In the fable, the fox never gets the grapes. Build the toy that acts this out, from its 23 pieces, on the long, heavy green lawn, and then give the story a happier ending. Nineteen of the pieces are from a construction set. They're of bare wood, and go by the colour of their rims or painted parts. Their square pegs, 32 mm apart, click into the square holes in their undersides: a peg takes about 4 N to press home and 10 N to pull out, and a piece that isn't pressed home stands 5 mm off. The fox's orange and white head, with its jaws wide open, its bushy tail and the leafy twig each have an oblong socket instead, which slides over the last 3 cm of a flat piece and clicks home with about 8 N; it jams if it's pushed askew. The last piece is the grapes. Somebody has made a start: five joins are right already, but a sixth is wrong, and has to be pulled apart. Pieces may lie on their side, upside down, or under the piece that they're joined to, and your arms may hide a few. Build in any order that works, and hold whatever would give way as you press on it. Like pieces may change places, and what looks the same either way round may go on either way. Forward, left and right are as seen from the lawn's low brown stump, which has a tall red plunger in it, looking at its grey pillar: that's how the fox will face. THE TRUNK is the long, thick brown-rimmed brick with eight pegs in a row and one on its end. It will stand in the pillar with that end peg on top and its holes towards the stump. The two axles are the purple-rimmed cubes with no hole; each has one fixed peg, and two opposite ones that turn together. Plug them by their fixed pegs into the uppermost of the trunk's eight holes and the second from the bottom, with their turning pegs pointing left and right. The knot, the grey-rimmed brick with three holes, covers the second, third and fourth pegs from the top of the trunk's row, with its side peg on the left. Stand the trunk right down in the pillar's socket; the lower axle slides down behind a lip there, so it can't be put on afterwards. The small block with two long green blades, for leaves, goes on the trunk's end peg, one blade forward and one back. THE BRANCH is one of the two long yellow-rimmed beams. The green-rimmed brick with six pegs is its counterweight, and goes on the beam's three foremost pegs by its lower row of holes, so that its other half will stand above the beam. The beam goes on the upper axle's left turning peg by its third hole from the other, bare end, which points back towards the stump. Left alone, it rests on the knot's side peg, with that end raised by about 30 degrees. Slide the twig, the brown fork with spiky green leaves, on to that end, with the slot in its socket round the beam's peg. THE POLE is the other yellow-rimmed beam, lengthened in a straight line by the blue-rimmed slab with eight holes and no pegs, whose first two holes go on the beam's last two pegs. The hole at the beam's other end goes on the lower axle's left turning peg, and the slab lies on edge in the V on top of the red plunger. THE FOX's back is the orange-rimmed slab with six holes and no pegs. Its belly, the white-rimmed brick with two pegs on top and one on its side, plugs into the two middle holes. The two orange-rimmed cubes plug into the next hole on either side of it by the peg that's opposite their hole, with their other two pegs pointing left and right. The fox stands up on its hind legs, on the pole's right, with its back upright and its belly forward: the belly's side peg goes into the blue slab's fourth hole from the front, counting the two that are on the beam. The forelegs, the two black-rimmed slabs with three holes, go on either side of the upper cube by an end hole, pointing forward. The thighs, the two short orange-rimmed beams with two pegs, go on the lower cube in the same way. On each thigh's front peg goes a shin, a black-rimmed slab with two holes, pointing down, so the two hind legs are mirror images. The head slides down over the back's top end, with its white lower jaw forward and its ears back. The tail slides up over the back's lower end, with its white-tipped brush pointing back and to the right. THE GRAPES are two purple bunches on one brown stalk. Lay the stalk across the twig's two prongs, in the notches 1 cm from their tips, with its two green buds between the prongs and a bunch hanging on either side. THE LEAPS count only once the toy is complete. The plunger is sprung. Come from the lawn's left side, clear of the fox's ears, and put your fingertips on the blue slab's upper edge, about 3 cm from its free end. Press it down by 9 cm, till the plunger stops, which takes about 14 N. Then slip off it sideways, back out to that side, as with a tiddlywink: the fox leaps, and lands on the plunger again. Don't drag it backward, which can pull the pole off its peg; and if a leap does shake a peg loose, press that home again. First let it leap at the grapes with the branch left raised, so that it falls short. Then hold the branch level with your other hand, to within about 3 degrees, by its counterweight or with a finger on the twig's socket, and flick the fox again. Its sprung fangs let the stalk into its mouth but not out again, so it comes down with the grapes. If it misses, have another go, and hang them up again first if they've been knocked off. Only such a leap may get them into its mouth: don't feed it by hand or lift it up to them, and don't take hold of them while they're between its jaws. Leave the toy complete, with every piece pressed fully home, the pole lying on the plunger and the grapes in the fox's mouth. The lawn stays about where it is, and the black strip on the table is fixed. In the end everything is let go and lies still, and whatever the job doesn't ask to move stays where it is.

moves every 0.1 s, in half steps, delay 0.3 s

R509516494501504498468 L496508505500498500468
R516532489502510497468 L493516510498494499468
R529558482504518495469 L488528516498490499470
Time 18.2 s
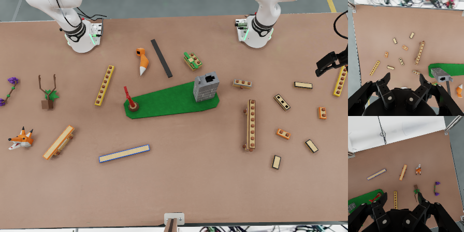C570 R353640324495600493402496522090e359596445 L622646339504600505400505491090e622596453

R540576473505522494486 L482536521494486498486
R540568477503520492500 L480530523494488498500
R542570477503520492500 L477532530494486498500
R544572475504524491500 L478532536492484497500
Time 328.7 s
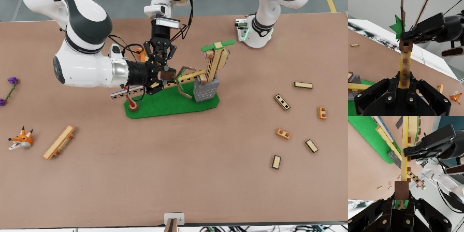C570 R499662349579554529512440579036e379606429 L484679366494544410409461487031e595602451

R502506501506500505490 L502496494
R502506501506500505490 L502496494
R502506501506500505490 L502496494
R502506501506500505490 L502496494
R502506501505500504490 L502498494
R502506501 L502498494
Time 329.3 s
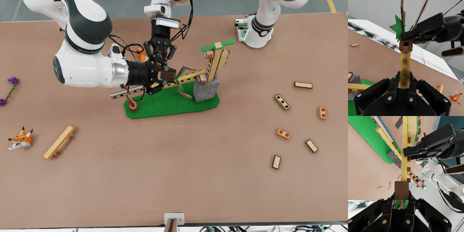C570 R499662349579554529513440579036e379606429 L484679366494544410409461487031e595602451

R502506501 L501498496
R502506501 L501498496
R502506501 L501498496
R502506501 L501498496
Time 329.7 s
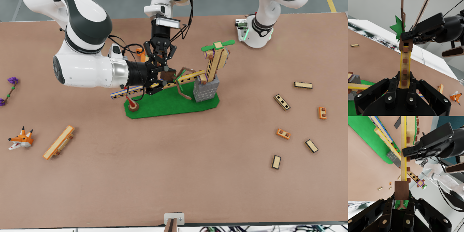C570 R499662349579554529514439578036e379606428 L484679366494544410409461487031e595602451

R502506501 L501498496
R502506501 L501498496
R499506502 L500498497
R499506502
R497504500
R497504500 L497498498
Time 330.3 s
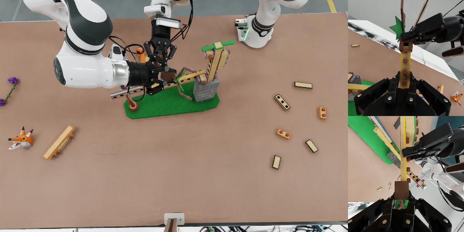C570 R499662349579554530514438577036e379606428 L484679366494544410409461487031e595602451

R497504500 L497498498
R497504500 L497498498
R493504502497502498490 L497498498
R489506504496506495490 L497496498
R488510509491502498490 L497496498
R489512514488500503490 L498496496
R490516517491496508490 L500488493
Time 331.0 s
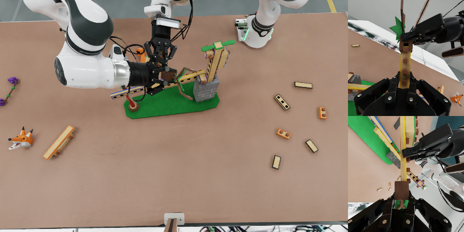C570 R499663349578554530514438577036e380606428 L485679365495543410409461486031e594602451

R487522520494494515490 L502484491496500499490
R488518513503500512490 L502484491
R488516509510504507490 L502484491
R487514508511506498490 L503484490
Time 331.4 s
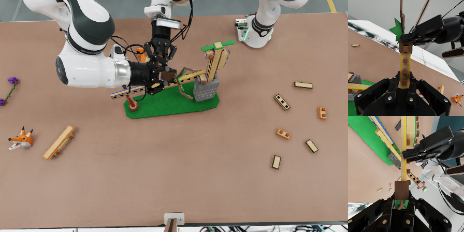C570 R499664350577557530514440578036e380606428 L485680365495543410409460486031e594602451

R485512506509506492490 L506484489
R487508510502502487490 L506484489
R488506513498498483490 L504486491
R488506516492492487490 L504486491
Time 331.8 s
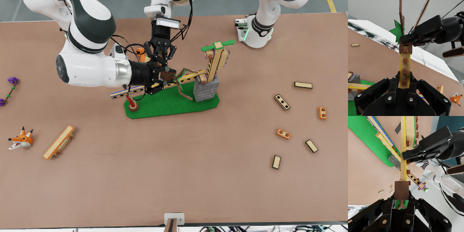C570 R499664350576558530517439577036e380606428 L484679366495543410409460486031e594602451

R491506518490488493490 L503486492
R490508517496494499490 L500486493
R489512514500498503490 L500486493
R492508511500500503490 L498492496500502500490
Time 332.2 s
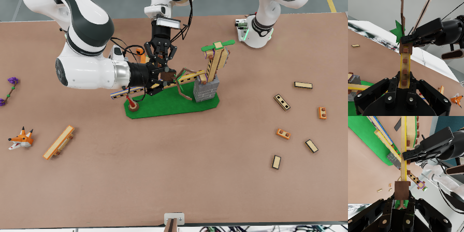C570 R499664350578555530514438577036e380606428 L485679365495542410409460486031e594602451

R492502507500500500490 L496496499
R495500504 L494498501503502500490
R495500504 L494498501
R495500504 L493500502
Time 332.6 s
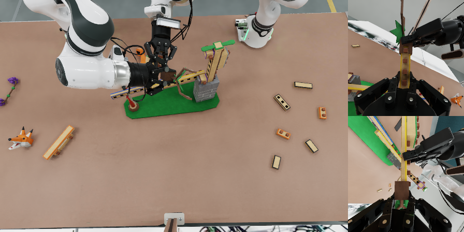C570 R499664350578555531514438577036e380606428 L485679365495542410409460486031e594602451

R495500504 L493500502
R495500504 L493500502
R495500504 L493500502
R495500504 L492502504
R495500504 L492502504
R495500504 L492502504
R495500504 L492502504
R495500504 L492502504
R496500502 L494502505
L494504505
L495504504
R503496500 L496506505
R503496500 L496506505
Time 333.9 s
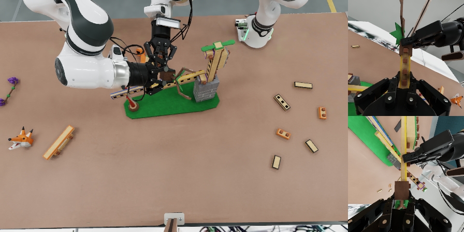C570 R498665351577556531514438577036e379606428 L485678365495542409409460486031e594602451

R503498500 L496506505
R500502503498502496490 L501500498
R495506506496504492490 L505492494500502500490
R496508512492502497490 L509488492
R496512515490498503490 L511484488498498499490
R500516517493494510490 L516480485
R500522520496490515490 L519476482496496499490
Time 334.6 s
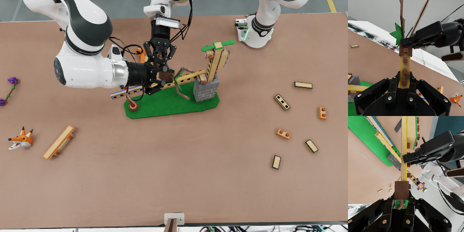C570 R497665351578555530514438577036e379605429 L484678365495542410409460487031e594602451

R497528520504492515490 L523474480494494501490
R496534522512494514490 L525470476493494500490
R494532521514498505490 L525472476493494500490
R494532521513498500490 L525472476493494500490
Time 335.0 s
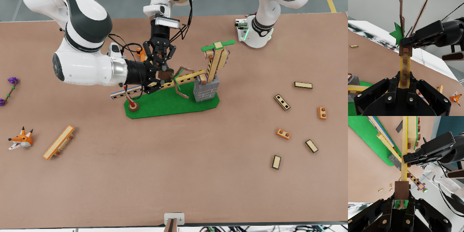C570 R497665351577557528515440579036e378604430 L484678365494543410409461488031e594602451

R494530521508496496490 L525472476493494500490
R495528524503492492490 L525472476493494500490
R496526525499486494490 L526470475493494500490
R498526526498482499490 L526470475493494500490
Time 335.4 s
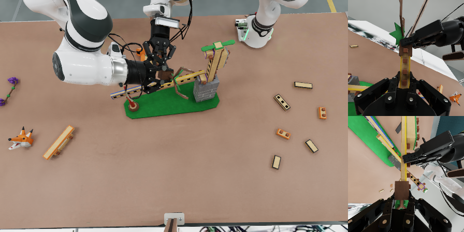C570 R496665351577557528516439578036e378604430 L483678365494543410409461488031e594602451

R500526527502482504490 L528468476493494500490
R501528526506482509490 L528468476493494500490
R499530524509486512490 L528468476493494500490
R500532520513492512490 L528468476493494500490
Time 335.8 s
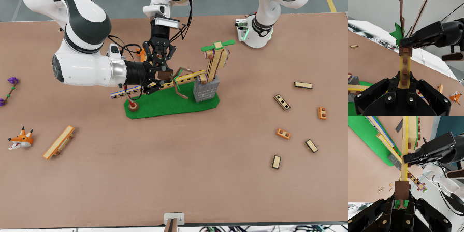C570 R496665351578556529514440579036e378604430 L483679365494543410409461488031e594602450

R500530520510496507490 L528468476493494500490
R497528520504496505490 L528468476493494500490
R501522516503498502490 L524474478494494501490
R504518511 L520480483496494499490
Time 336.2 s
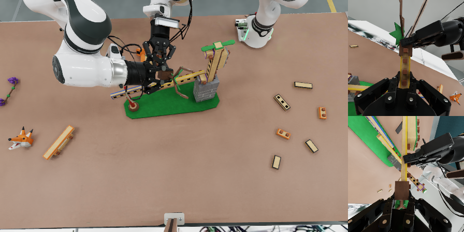C570 R496665351577556530514439578036e378605430 L483679365494543410409461488031e594602450

R507514508502500501490 L518484486497496500490
R509508504 L517488488
R512504501501502498490 L514492491499496502490
R514500498 L512496494502498501490
R514498495 L511498496
R515498496 L511498496
R515498496 L511498496
R515498496 L511498496
R515498496 L511498496
R515498496 L511498496
R514498498 L510498497
R513498500 L510498500
R513500500 L508500499
